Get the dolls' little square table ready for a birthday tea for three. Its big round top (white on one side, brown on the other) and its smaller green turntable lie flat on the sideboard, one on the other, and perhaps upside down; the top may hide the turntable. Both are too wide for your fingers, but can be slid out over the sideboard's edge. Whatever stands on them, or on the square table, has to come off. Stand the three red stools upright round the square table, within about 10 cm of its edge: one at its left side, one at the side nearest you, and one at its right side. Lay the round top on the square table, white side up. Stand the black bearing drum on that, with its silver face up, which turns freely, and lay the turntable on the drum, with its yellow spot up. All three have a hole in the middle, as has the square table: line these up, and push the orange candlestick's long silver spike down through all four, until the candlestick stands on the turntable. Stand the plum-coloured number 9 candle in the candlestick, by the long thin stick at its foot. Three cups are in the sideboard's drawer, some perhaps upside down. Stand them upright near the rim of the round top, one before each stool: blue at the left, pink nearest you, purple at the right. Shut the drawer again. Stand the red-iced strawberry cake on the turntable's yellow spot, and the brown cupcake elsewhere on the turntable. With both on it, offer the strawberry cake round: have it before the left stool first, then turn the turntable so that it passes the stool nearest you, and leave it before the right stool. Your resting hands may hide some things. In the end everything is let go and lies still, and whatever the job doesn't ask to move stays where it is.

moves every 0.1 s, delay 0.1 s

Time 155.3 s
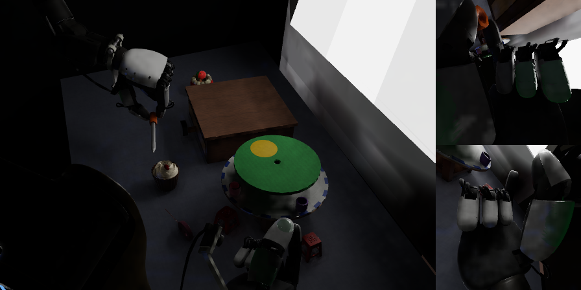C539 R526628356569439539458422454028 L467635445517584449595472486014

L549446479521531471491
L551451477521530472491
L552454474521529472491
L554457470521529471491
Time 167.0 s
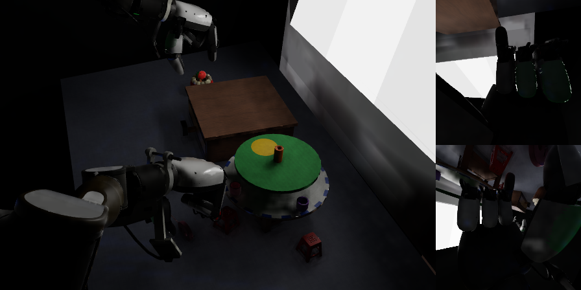C539 R485651380480593532419502442055 L484632491554569452568499574078

R498501503504504506505 L478543545495461499507
R500500500500501501505 L479544540498464496505
L482536528501475497505
L486528517502485499500
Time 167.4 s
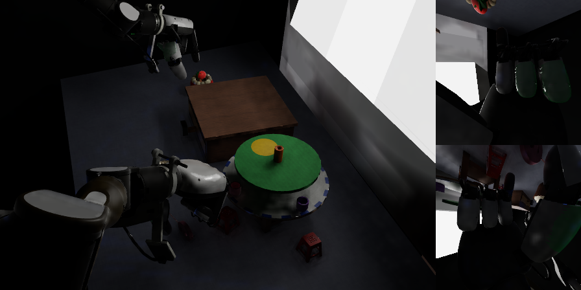C539 R484652381476590535417500445055 L477646508576562481523501597081

L493515507501494500500
L496508502
L499502501
hold
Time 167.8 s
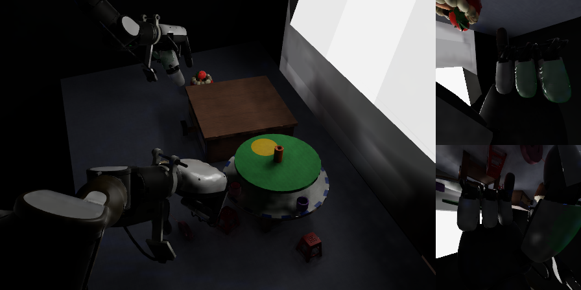C539 R484651381476590536417500445055 L476650509577562485518501598082

hold
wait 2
R500503501500500500487
R501506501500500500487
R500512501500501500484
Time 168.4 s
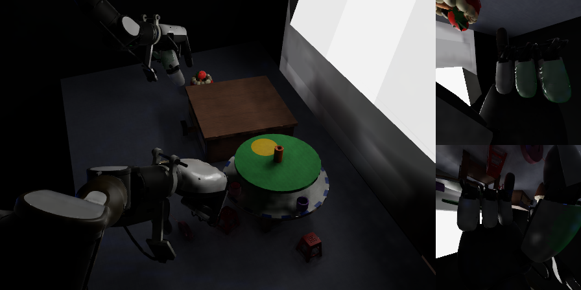C539 R484652381476590536417500445051 L476650509577562485518501598082

R500516500500501500488
R499514500500500500493
R499512501
R500510501
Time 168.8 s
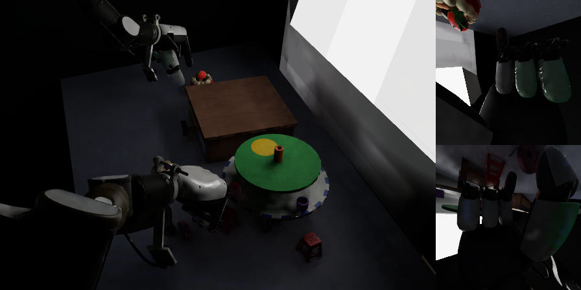C539 R484657382477590536416500445039 L476650509577562485518501598082

R500510500
R499509500
R499508500
R499508500
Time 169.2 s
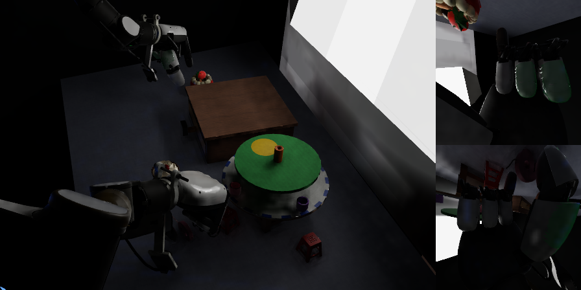C539 R484660382477590536416500445039 L476650509577562485518501598082

R500508500
R500505499
R500503500
R500501500500501500463
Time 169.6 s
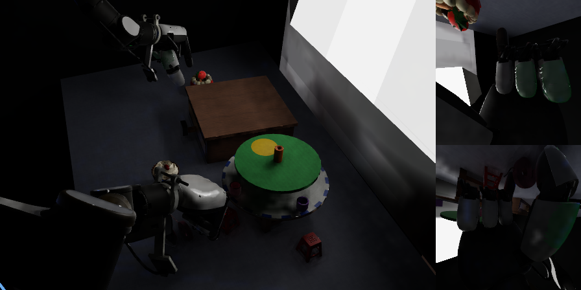C539 R484661382477590536416500445039 L476650509577562485518501598082

R500501500500501500463
R500501500500500500479
hold
hold
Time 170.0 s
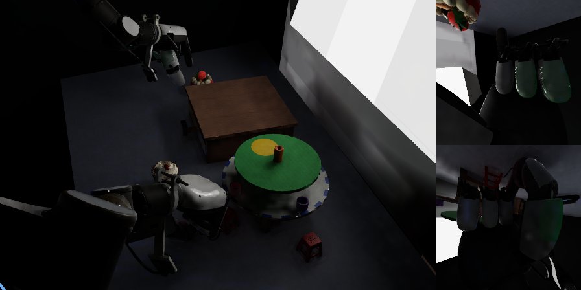C539 R485661382477590537416501446007 L476650509577562485518501598082

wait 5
R500495500
R500491500
R503477501499501499497
R505465503498501498497
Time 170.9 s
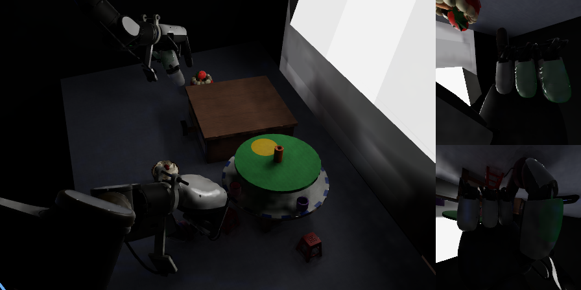C539 R485659381477591534416499446007 L476650509577562485518501598082

R511454508495502495497
R516449510492502492497
R520446516488502490497
R524446519484502488497
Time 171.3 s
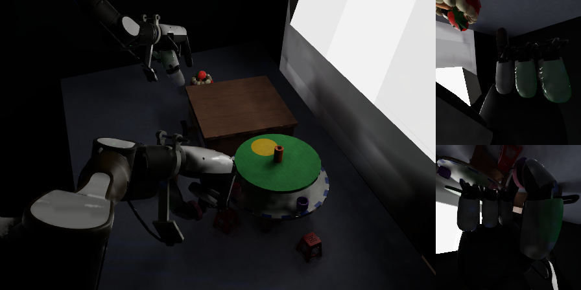C539 R492642381489598517416500446007 L476650509577562485518501598082

R526445524479502487497
R530443526475501484497
R533443530473501482497
R534444532470501481497
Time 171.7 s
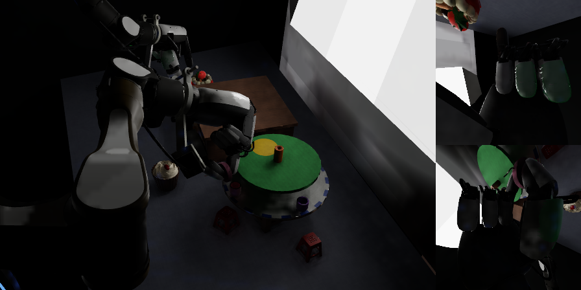C539 R508618387516595472415499448007 L476650509577562485518501598082

R535449533468502479497
R536454533467502478497
R531469531471502481497
R526484527474502483497
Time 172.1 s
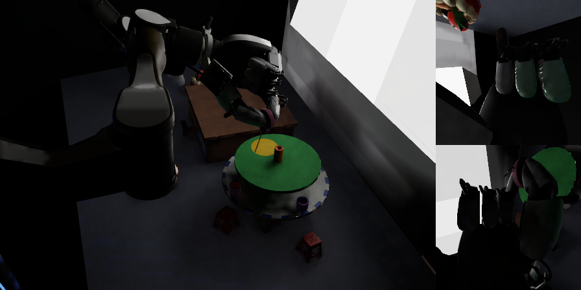C539 R522601396537569437414500449007 L476650509577562485518501598082

R516498519481501489497
R509506512489500494497
R503504507495500497497
R501500503
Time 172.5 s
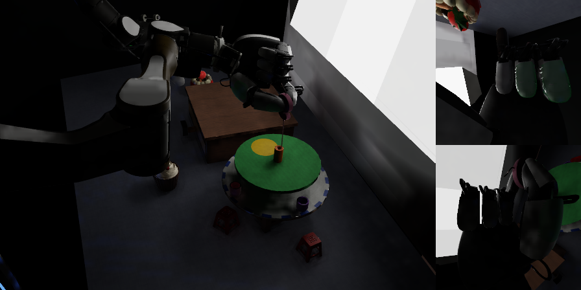C539 R527602400542550425413499451007 L476650509577562485518501598082

R500498501
R500497501
R500498501
R500498501
R500498500
hold
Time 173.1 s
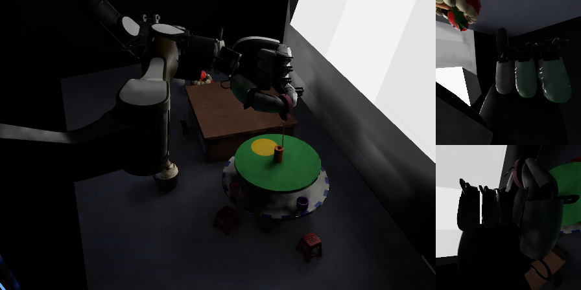C539 R527602400542550425413500451007 L476650509577562485518501598082

hold
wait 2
R500500501502500500497
R500500502503500501497
R499500502505500501497
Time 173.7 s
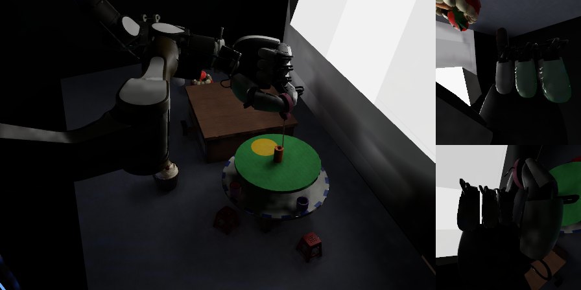C539 R527602401542551425413501451007 L476650509577562485518501598082

R499500502506500501497
R499500502505499501497
R500500501504499501497
hold
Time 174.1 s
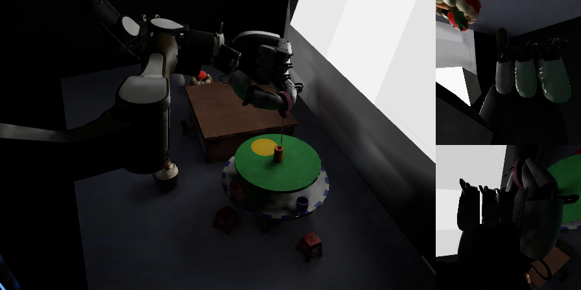C539 R527601401542557429413503451007 L476650509577562485518501598082

hold
hold
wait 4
R500502500
R500503500
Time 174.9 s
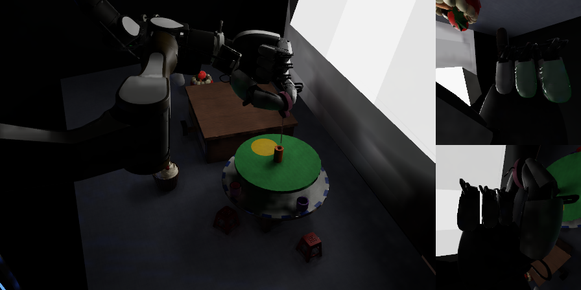C539 R527602401542557430413503451007 L476650509577562485518501598082

R500505500
R499507500
R499509500
R500509500
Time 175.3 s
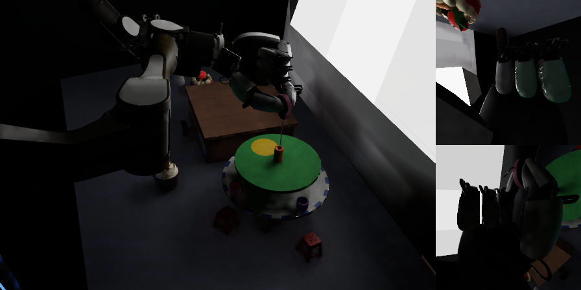C539 R527604401542558430413503451007 L476650509577562485518501598082

R500510501
R500510501
R500508501
R500510500
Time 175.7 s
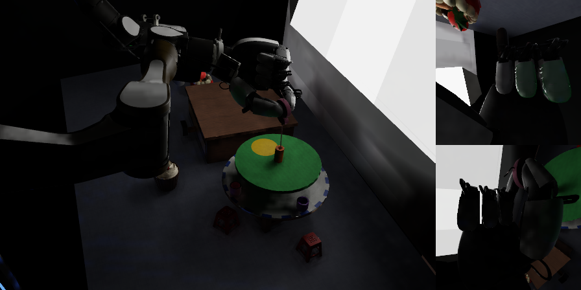C539 R527605402543557430413504450007 L476650509577562485518501598082

R499513500
R499515500
R499515500
R499517500
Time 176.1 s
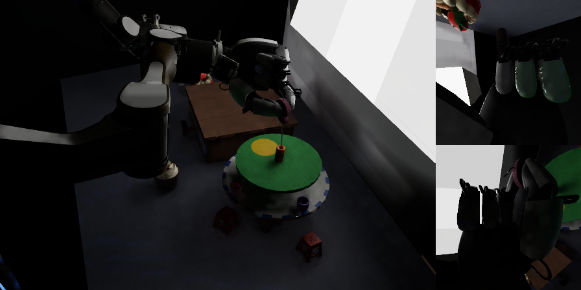C539 R527605402544555430413506450007 L476650509577562485518501598082

R499518499501501503497
R499518499501501503497
R499517499501500504497
R498518499500500504497
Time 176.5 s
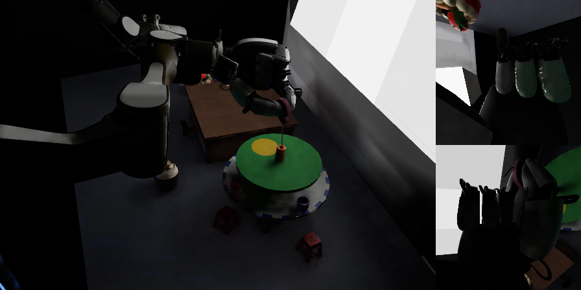C539 R527605402545555430413508451007 L476650509577562485518501598082

R498518499500500504497
R498517499500500505497
R498516499501500505497
R499516499501500504497
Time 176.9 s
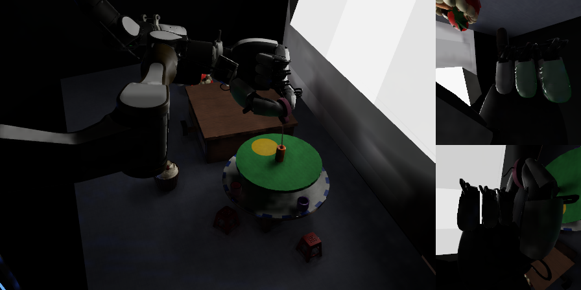C539 R527605402545555429413508451007 L476650509577562485518501598082

R499516499500500504497
R498516499500500504497
R498516499501500504497
R498516499501499505497
R498516499500499505497
R498516499500500504497
R498516499500500504497
R498516499500500504497
R498515499500500504497
R498514499500500505497
R497511499500500505497
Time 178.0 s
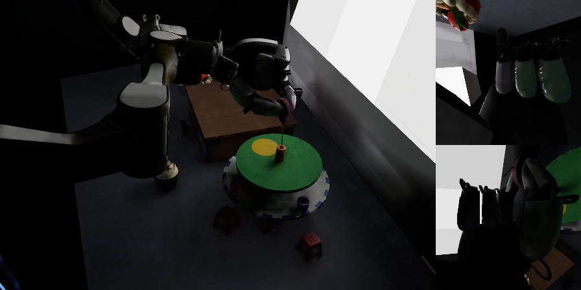C539 R527605402545555430413508451007 L476650509577562485518501598082

R497509499500500504497
R498496499
R500486500
R500486501
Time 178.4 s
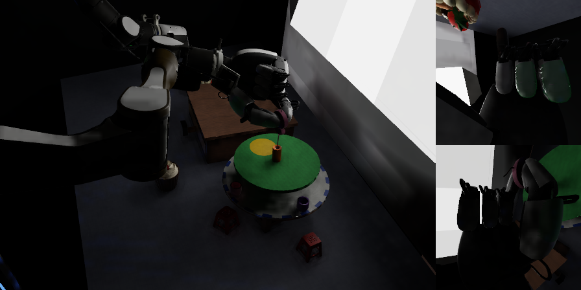C539 R526610402541558430413502451007 L476650509577562485518501598082

R500489500
R500492499
R500493500
R500492500
